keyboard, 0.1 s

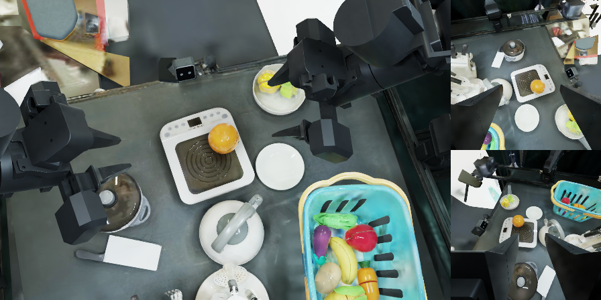R -134 473 149, 67 67 31, 43 -1 -90, 35. L 79 497 227, -70 71 -4, -4 2 100, 78. Camera 781, 1 95 31, 100 -1 0

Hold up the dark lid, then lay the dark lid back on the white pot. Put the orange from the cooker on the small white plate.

R> a3 f4 s1 j1 z9 L> a2 f4 k1 e1 l1
